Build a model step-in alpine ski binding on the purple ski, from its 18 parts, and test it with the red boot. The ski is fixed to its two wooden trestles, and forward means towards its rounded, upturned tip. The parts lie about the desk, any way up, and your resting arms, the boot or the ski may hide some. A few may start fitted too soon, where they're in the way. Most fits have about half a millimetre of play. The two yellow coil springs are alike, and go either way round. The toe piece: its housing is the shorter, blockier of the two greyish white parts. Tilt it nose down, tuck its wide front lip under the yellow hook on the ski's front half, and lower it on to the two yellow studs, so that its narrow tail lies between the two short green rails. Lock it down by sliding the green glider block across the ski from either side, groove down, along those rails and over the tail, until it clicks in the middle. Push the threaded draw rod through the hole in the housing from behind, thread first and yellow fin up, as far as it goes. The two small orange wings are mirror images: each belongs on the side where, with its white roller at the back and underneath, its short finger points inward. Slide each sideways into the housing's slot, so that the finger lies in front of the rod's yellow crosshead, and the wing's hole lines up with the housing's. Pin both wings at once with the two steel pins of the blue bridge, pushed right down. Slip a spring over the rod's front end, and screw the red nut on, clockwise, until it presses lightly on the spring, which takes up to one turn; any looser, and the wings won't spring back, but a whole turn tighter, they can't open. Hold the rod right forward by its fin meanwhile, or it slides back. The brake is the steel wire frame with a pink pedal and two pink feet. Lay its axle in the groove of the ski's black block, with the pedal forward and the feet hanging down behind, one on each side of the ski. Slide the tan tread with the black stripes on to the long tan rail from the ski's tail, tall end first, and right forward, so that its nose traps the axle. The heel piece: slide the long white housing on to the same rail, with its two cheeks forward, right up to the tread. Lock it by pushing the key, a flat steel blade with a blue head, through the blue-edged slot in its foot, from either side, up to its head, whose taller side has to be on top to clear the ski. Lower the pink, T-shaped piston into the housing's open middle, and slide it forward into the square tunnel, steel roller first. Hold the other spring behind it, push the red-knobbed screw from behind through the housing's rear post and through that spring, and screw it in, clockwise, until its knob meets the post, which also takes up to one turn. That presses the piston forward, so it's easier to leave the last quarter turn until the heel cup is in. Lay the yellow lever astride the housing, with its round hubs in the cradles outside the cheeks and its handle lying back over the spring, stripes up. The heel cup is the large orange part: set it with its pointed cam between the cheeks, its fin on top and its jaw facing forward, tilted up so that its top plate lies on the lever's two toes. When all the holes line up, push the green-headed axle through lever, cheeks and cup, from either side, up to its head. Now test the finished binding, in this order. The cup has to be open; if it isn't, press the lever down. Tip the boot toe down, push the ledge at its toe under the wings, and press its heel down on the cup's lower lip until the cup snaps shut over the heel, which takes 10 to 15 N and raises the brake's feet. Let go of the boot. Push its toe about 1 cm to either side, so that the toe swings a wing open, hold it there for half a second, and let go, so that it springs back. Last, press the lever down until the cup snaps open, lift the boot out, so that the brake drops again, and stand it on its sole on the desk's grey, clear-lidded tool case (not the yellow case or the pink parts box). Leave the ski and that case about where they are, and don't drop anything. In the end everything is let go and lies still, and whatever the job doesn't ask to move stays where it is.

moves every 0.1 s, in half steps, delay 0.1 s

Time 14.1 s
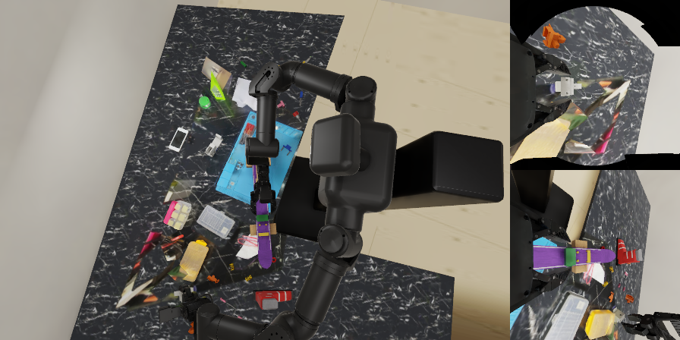C579 R509791255504571430400500493066e522710377 L418798166450586494488500599063e521699172

L499516497
L496516498
L496514498
L496512498
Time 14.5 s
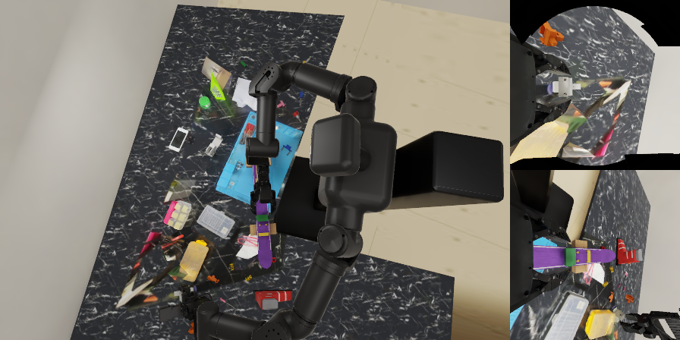C579 R509791255504571430400500493066e522710377 L418800166450586494488500599063e520700174

L496512498
L496512498
L498508499
L500504500
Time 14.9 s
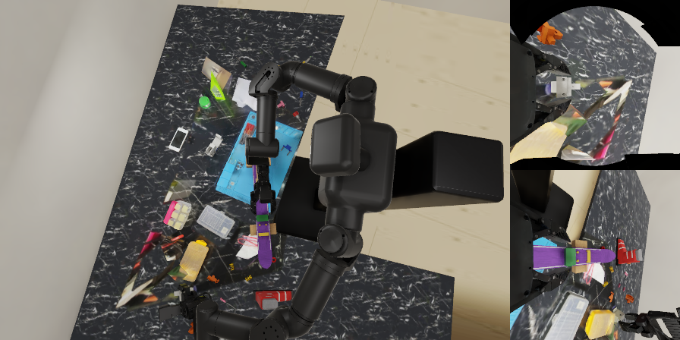C579 R509791255504571430400500493066e522710377 L417802166450586494488500599063e519702175

hold
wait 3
L501502498500500500494
L500502500500500500494
L500502500500500500488
